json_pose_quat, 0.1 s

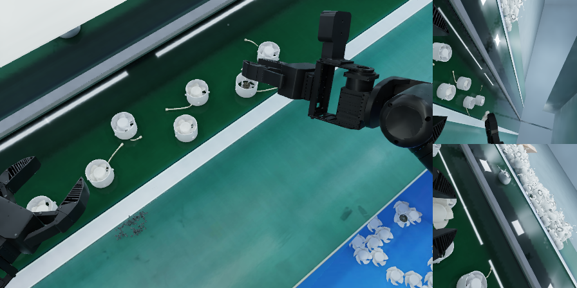R 632 -82 128, 67 58 -46, 37 -80 -47, 38. L 426 255 179, 84 -53 -15, -51 -85 16, 94. Camera 148 37 768, 45 -4 -89, -9 -100 0
{"right": {"position": [0.632, -0.082, 0.128], "rotation": [0.310, -0.852, -0.069, -0.416], "gripper": 0.038}, "left": {"position": [0.426, 0.255, 0.179], "rotation": [0.233, 0.741, -0.151, 0.611], "gripper": 0.094}}

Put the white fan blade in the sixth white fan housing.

{"right": {"position": [0.657, -0.081, 0.110], "rotation": [0.202, -0.875, -0.147, -0.415], "gripper": 0.031}, "left": {"position": [0.405, 0.300, 0.161], "rotation": [0.140, 0.791, -0.118, 0.583]}}
